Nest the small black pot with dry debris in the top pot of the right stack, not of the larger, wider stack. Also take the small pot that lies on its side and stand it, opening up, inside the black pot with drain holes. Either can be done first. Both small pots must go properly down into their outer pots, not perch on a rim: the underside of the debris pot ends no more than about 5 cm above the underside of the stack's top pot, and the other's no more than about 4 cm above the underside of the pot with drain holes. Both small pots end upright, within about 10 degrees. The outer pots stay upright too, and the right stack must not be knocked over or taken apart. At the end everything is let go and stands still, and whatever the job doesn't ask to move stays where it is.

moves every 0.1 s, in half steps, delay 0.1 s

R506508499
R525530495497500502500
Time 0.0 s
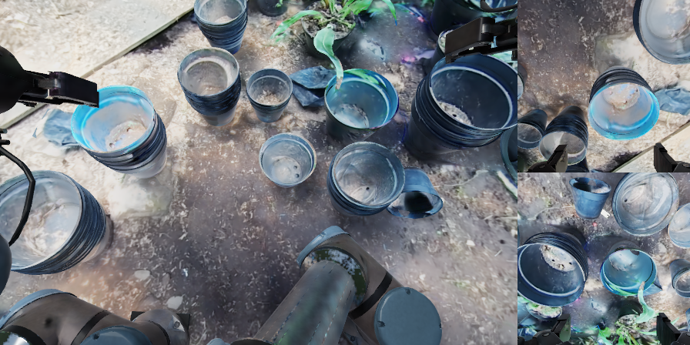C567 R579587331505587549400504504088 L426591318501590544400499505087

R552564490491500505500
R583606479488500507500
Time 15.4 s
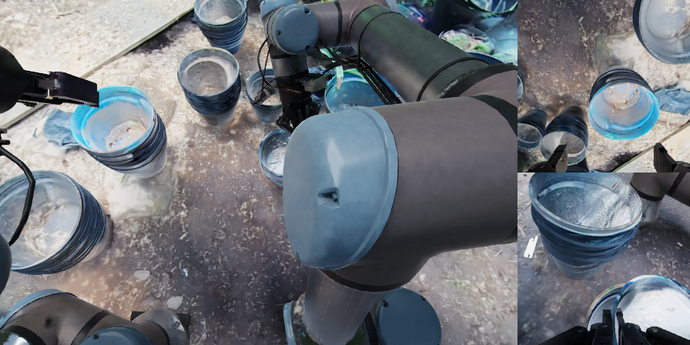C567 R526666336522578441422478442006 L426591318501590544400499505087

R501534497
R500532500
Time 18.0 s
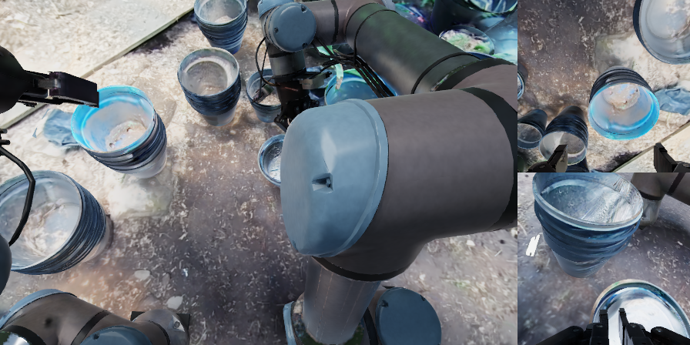C567 R525666338522577440422478442013 L426591318501590544400499505087

R493454516501502502532
R495464512501502502532
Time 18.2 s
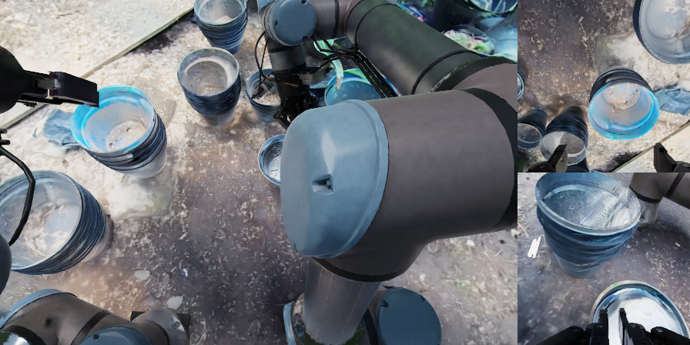C567 R525663339522577440422478442013 L426591318501590544400499505087

R498474508501500502532
R499484505501500502523
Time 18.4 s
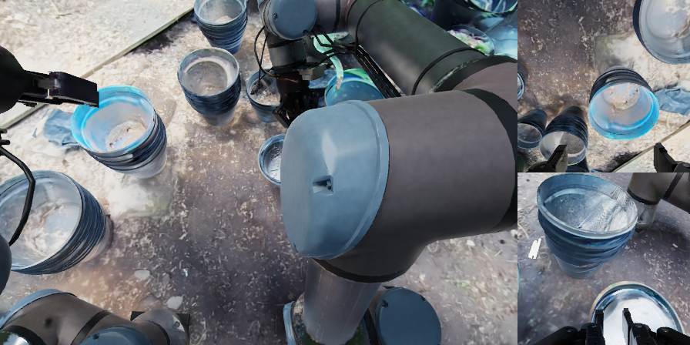C567 R524661340522577440422477442022 L426591318501590544400499505087

R500490504500500500508
R500494504
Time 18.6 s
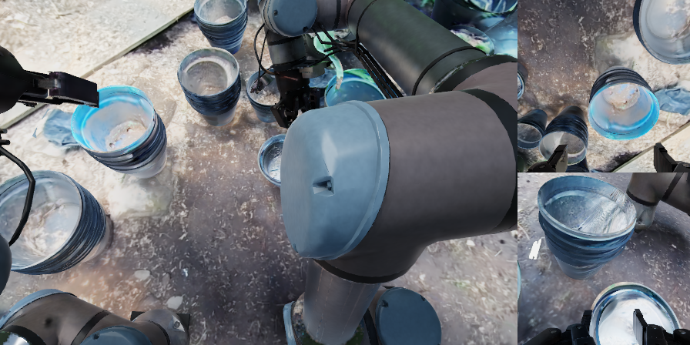C567 R524660340522577440422477442045 L426591318501590544400499505087

R499496503
hold
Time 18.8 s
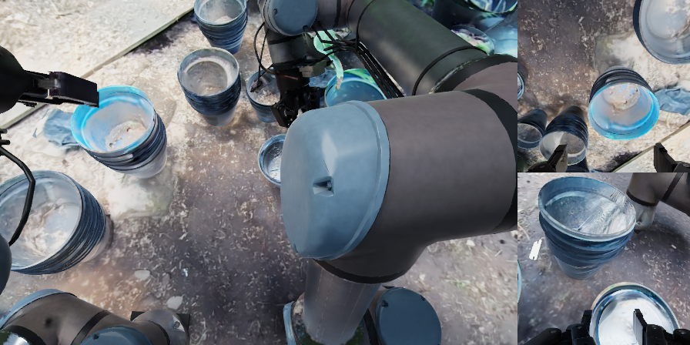C567 R524659340522577440422477442045 L426591318501590544400499505087

hold
hold
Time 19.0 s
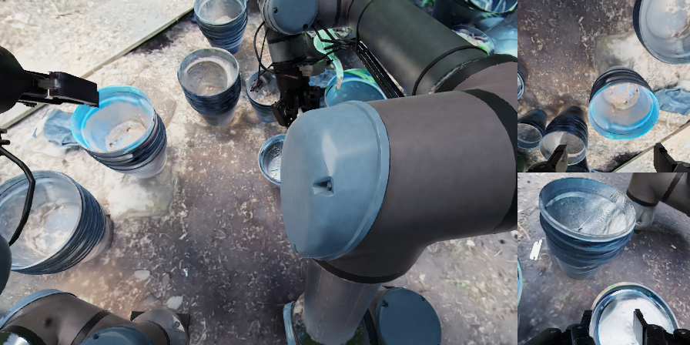C567 R524659341522577440422477442045 L426591318501590544400499505087

hold
R497502530507500505500
R486502606527502514500
R476496704550502526500
R473482790570500536500
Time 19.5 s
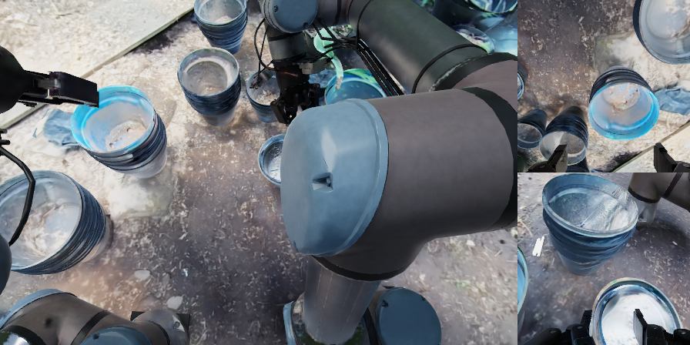C567 R524659345520580443422478442045 L426591318501590544400499505087

R478480752559500530500
R483466763562496531500
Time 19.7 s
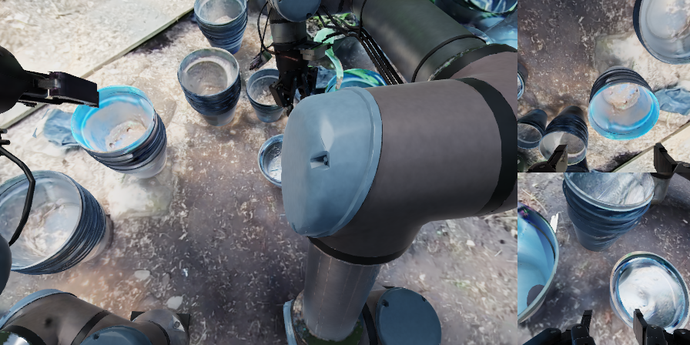C567 R522659360514588454423480439045 L426591318501590544400499505087

R489464715551496523500
R494470656538496517500
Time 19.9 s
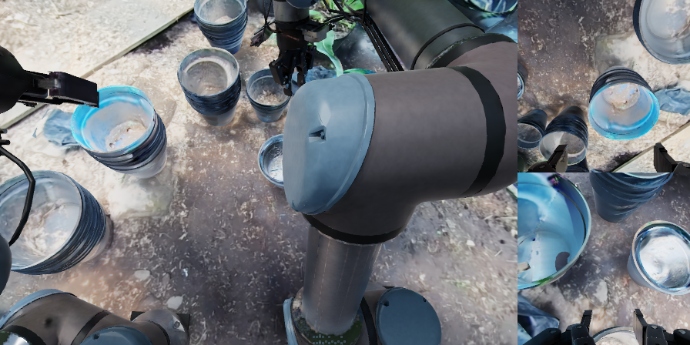C567 R521658373509593463424483437045 L426591318501590544400499505087

R497478602525498511500
R499488554515498505500
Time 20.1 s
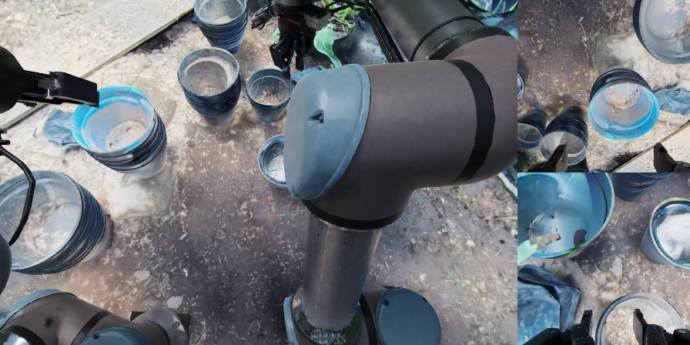C567 R520656387504597475425486435045 L426591318501590544400499505087

R499494526506500503500
R500496512
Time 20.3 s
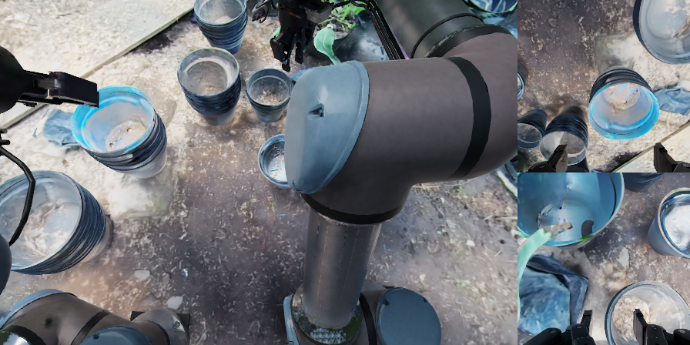C567 R520655391503598478426488434045 L426591318501590544400499505087

R499498505
hold
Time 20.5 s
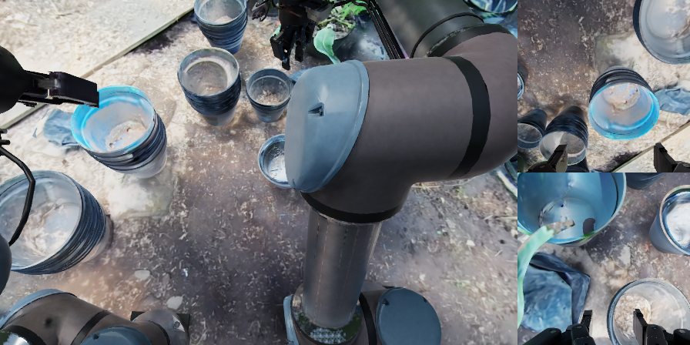C567 R520654392503598479426488434045 L426591318501590544400499505087

hold
hold
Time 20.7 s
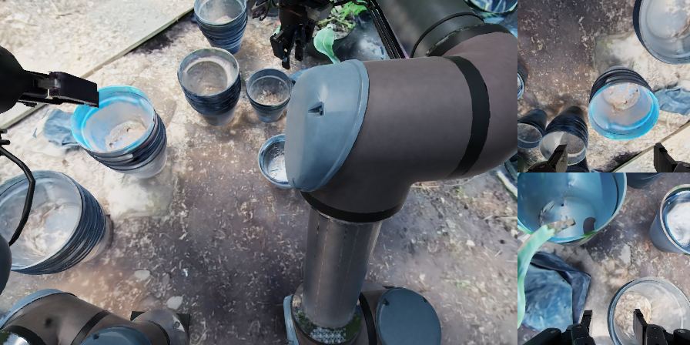C567 R520654392503598479426488434045 L426591318501590544400499505087

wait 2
R495510503501500506491
R488520507504500511491
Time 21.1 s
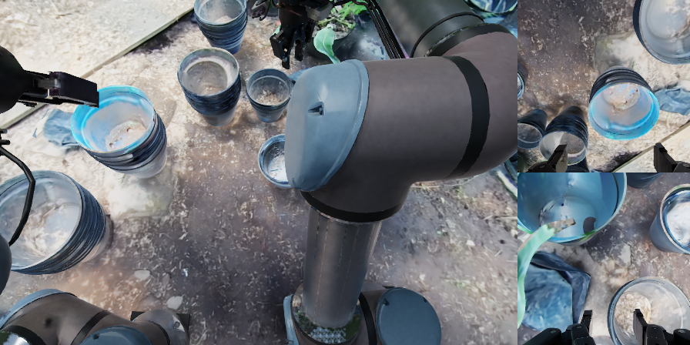C567 R520654392502598479426488434045 L426591318501590544400499505087

R487522510505502513491
R484530509506502518490
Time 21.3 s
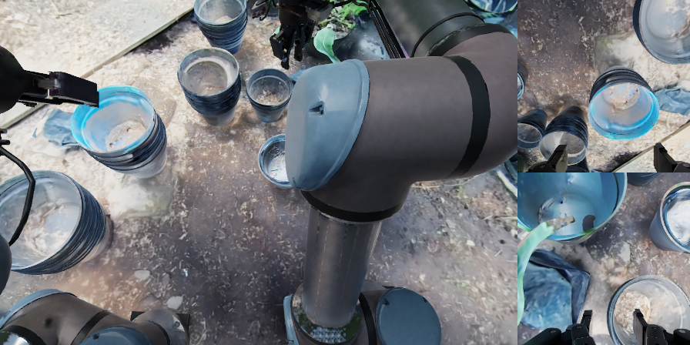C567 R520655393501598479426487434045 L426591318501590544400499505087

R484534509507502519495
R485528506506502518500
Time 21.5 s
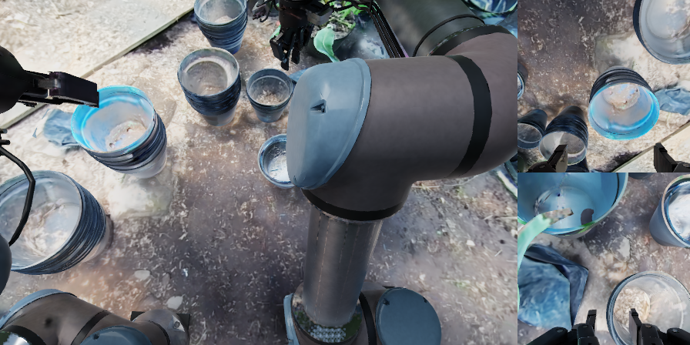C567 R518657393497598481426485434036 L426591318501590544400499505087

R486532504507502519500
R487534501506504522500
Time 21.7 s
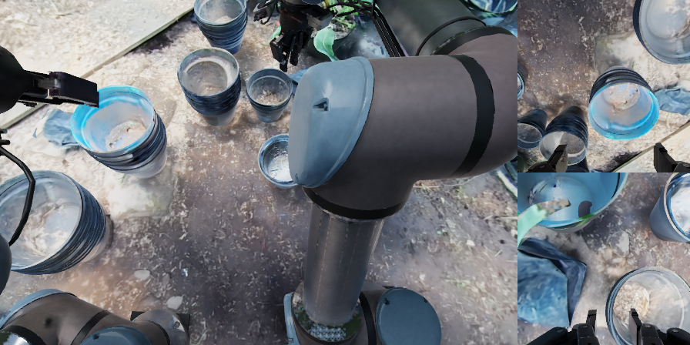C567 R517659394493598482427483434036 L426591318501590544400499505087

R490530499507502519500
R492530498504502514500
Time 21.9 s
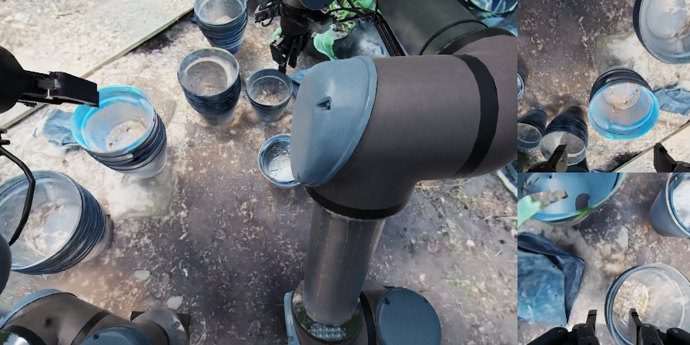C567 R517661394489598483427480434036 L426591318501590544400499505087

R494530497503502510500
R493532495
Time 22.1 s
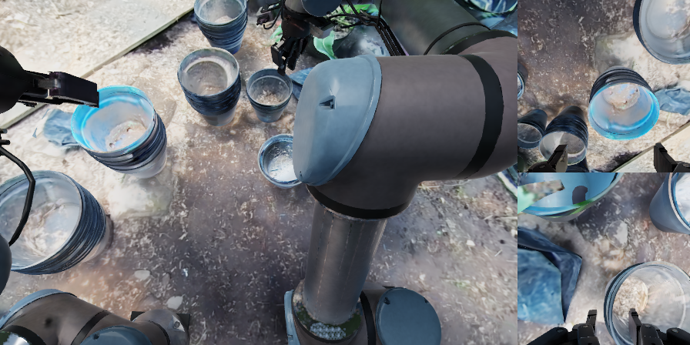C567 R516663394486598484427479435036 L426591318501590544400499505087

R494534494
R495528496
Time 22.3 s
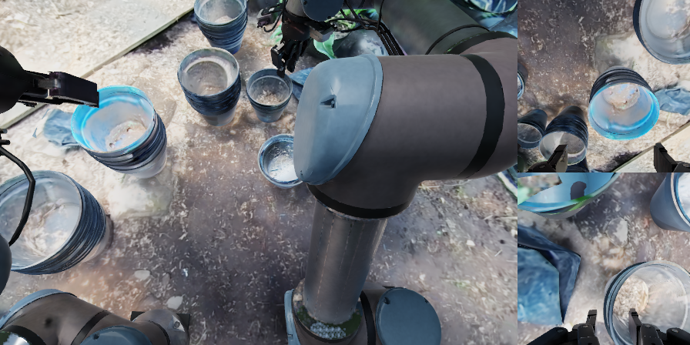C567 R516665394484598485428478435036 L426591318501590544400499505087

R495526496
R495524496
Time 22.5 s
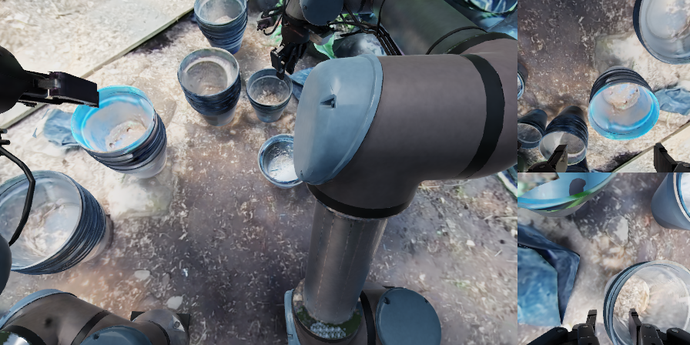C567 R515667394484598485428478435036 L426591318501590544400499505087

R495520496
R496516498
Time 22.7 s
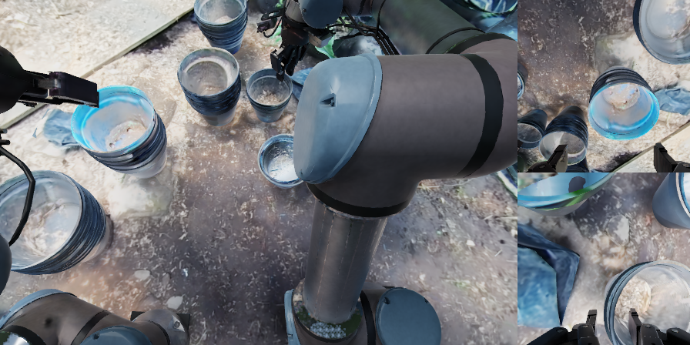C567 R515668394483597485428478435036 L426591318501590544400499505087

R498512497500500500464
R498508497500500500464
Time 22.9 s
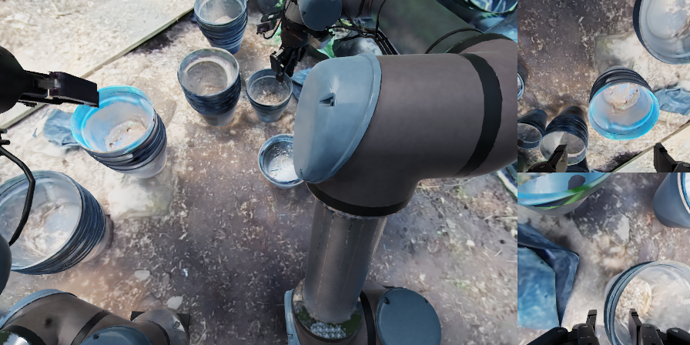C567 R515669393483597485427478435036 L426591318501590544400499505087

R499504498500500500464
R499504498
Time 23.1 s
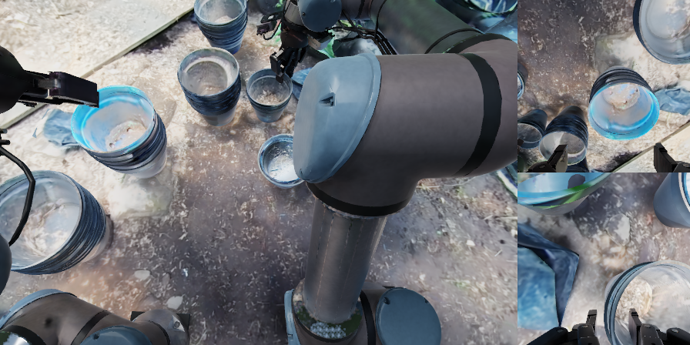C567 R515669393483597485427478435032 L426591318501590544400499505087

R499502498500500500473
R499502498500500500489
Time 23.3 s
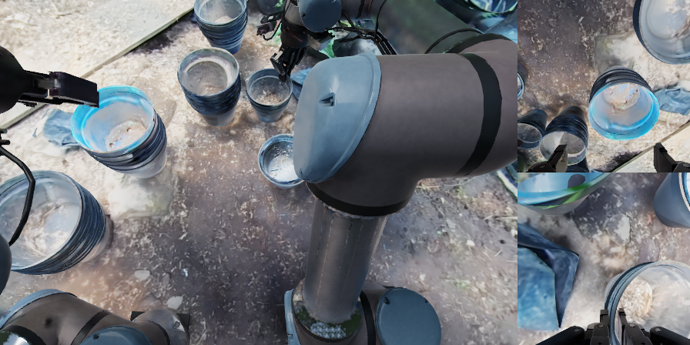C567 R515670393483597485427478435008 L426591318501590544400499505087

R499502498499500498495
hold
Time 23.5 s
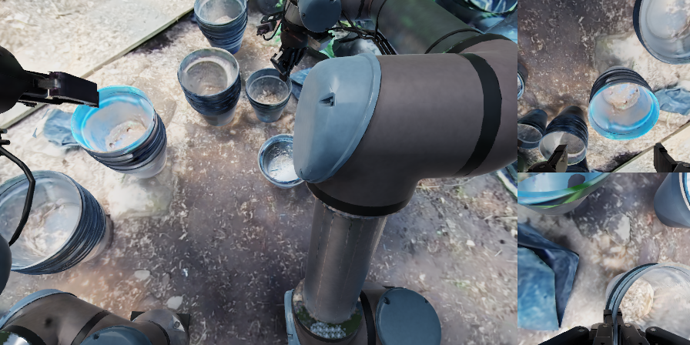C567 R515670393483598485427478435005 L426591318501590544400499505087

hold
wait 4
R499494498
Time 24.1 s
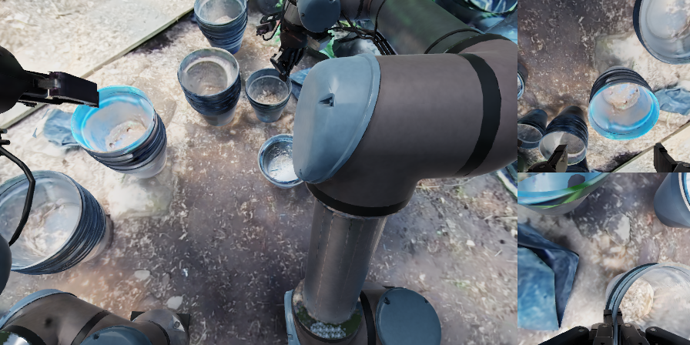C567 R515670393484598485427478435005 L426591318501590544400499505087

R499488498
R506476499
R512466500
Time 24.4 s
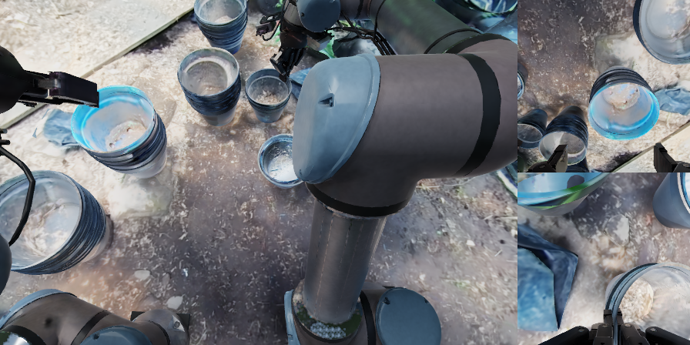C567 R515670393484598485427478435005 L426591318501590544400499505087

R517458502
R523452503
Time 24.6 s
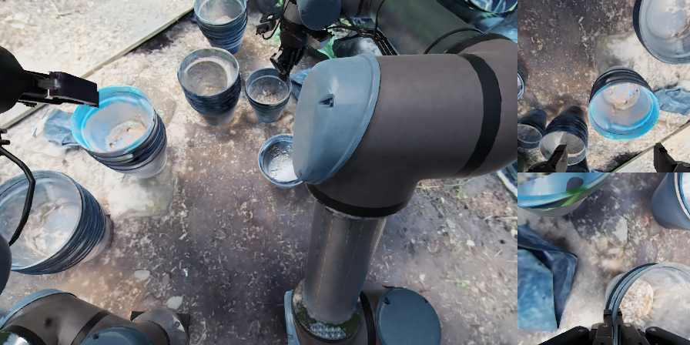C567 R515669393484597484427478435005 L426591318501590544400499505087

R520458502
R515468503
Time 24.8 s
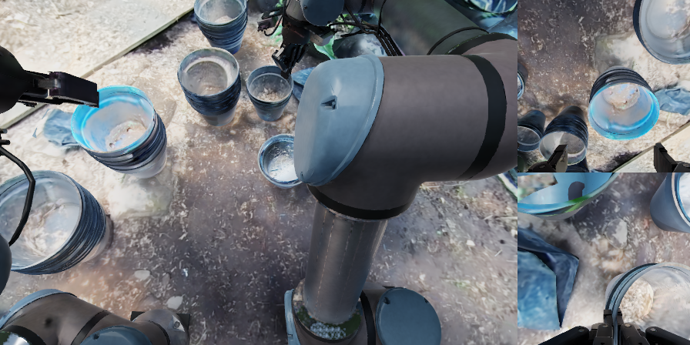C567 R516666393484597484427478435005 L426591318501590544400499505087

R510478501
R505486501
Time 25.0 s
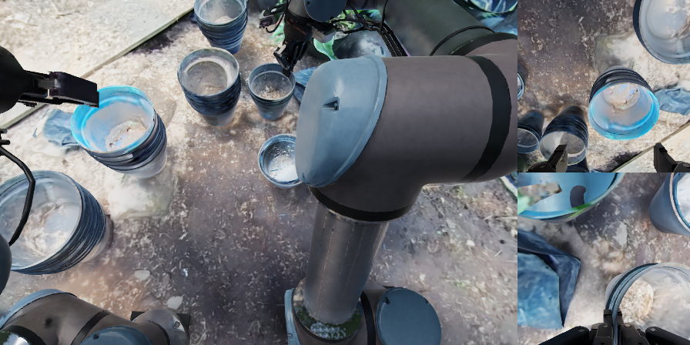C567 R517664393484597484427478435005 L426591318501590544400499505087

R505490501
R504492502
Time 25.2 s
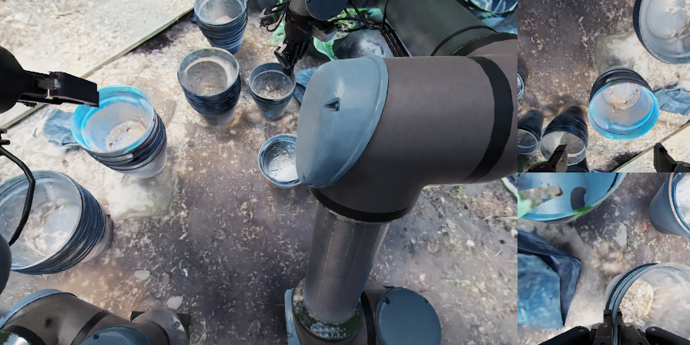C567 R517663393484597484427478435005 L426591318501590544400499505087

R504492502
R504494502
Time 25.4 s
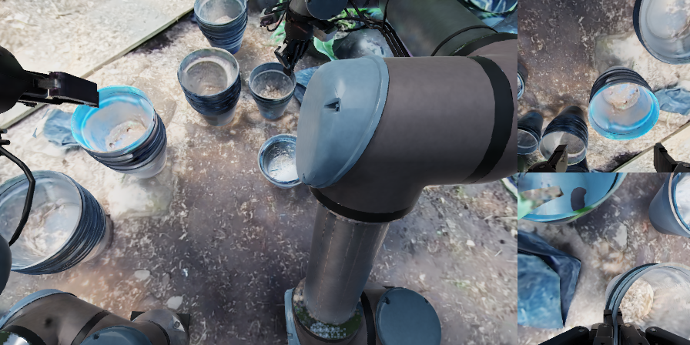C567 R518663393484597484427478435005 L426591318501590544400499505087

R501494502
hold
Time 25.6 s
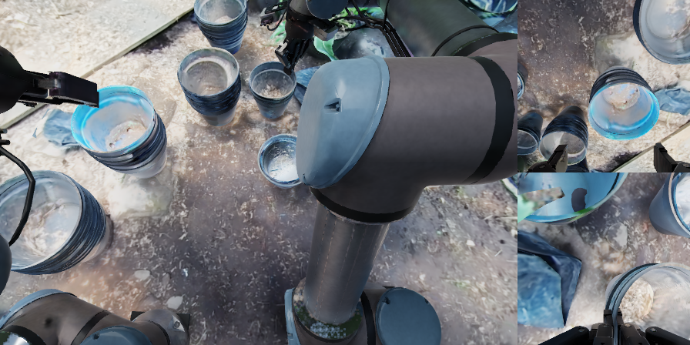C567 R518663393484598485427478435005 L426591318501590544400499505087

hold
hold
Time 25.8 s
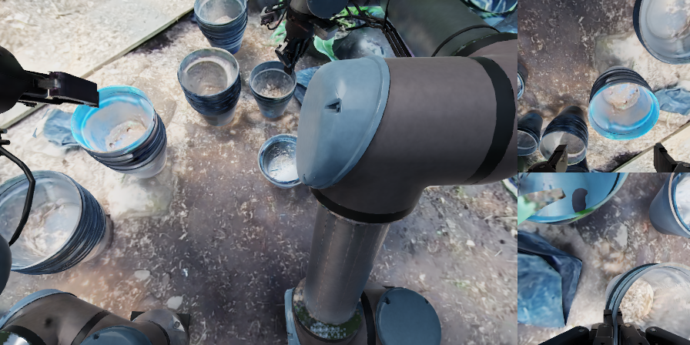C567 R518662393484598485427478435005 L426591318501590544400499505087

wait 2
R514472492501498502496
R546400468505492504496
R586310429510486506496
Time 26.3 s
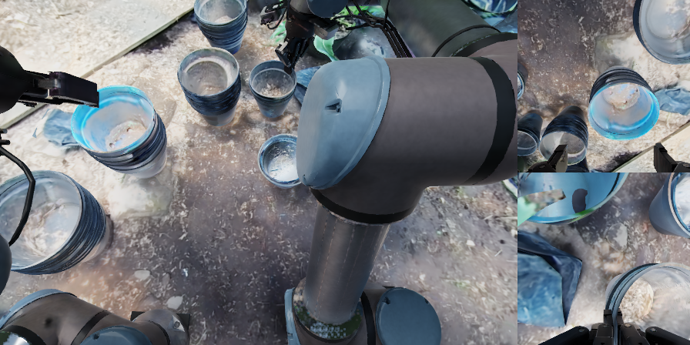C567 R518661393484598485428478435005 L426591318501590544400499505087

R579322433509486504496
R597274397512482505496
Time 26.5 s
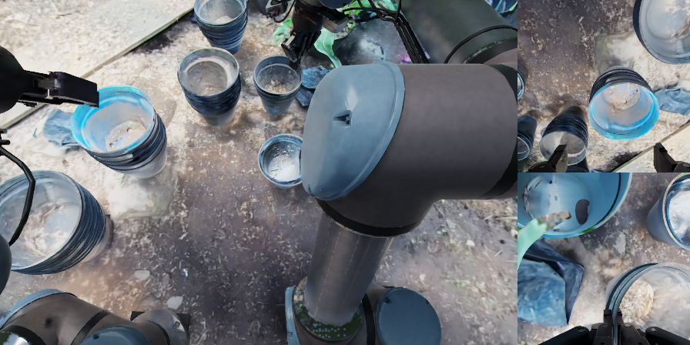C567 R523652390483598486429478433005 L426591318501590544400499505087

R573330415509486504496
R576314393509486504496
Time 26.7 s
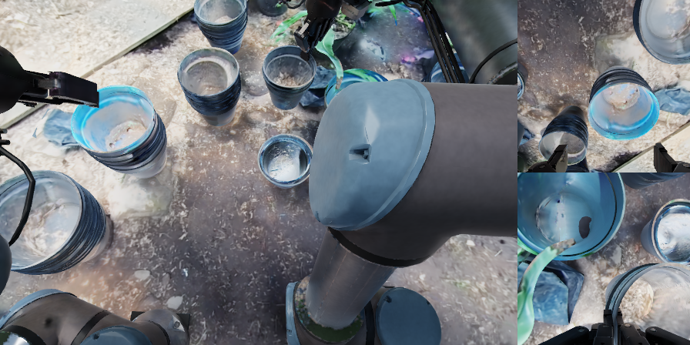C567 R527643386483598487431479430005 L426591318501590544400499505087

R563342398508488502496
R547382422505490501496
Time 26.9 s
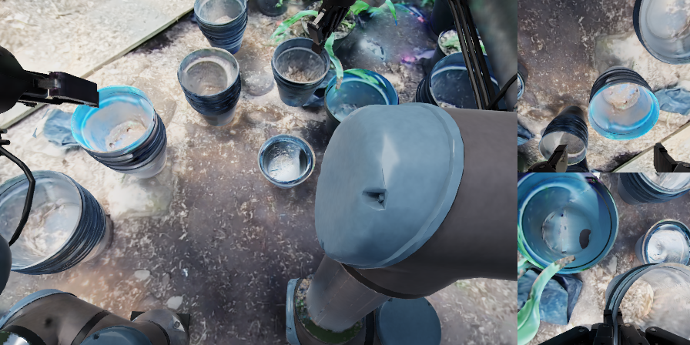C567 R533628379483598489434480427005 L426591318501590544400499505087

R529424446505494501496
R517458469
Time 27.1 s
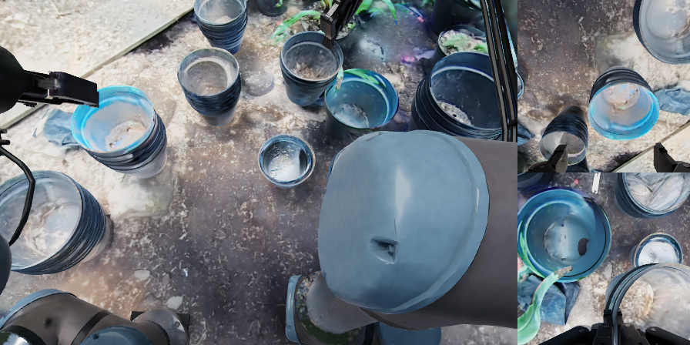C567 R536620373482598490436481426005 L426591318501590544400499505087

R510480485
R505492493
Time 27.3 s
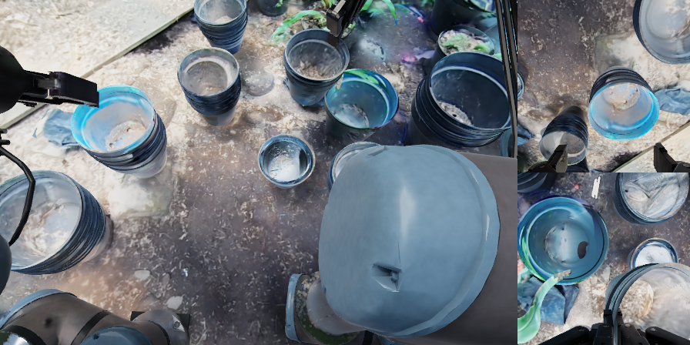C567 R537617371482598491437482425005 L426591318501590544400499505087

R502498496
hold
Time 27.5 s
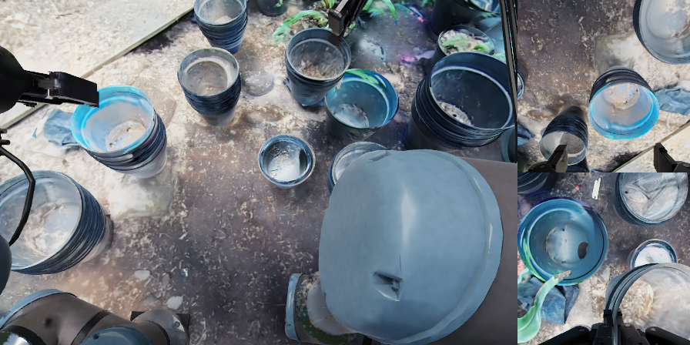C567 R537616371482598491437482425005 L426591318501590544400499505087

hold
hold
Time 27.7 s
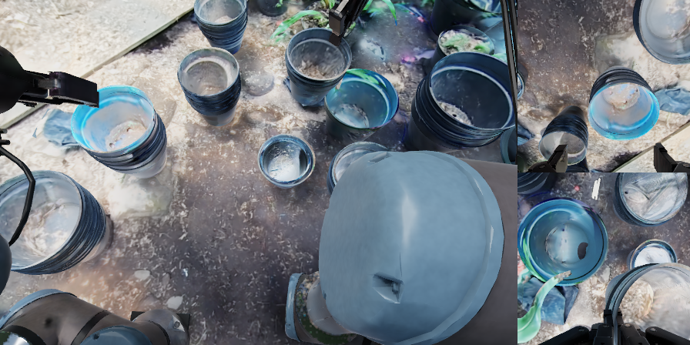C567 R538616370482598491437482425005 L426591318501590544400499505087

hold
R524498474499498498496
R583490407495496496496
R644488315491490493496
R633488327491492493496
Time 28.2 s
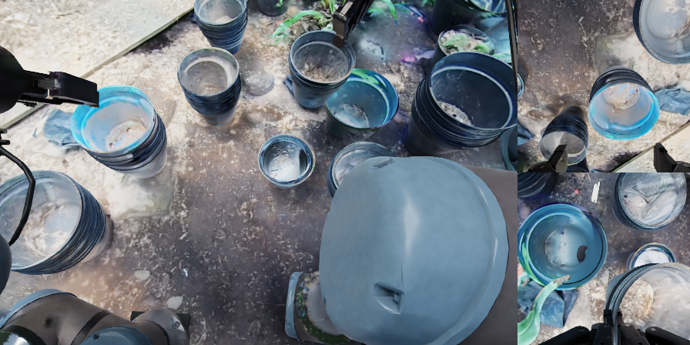C567 R539616369482598491437482424005 L426591318501590544400499505087

R648496267489488493496
R605502320491490496496
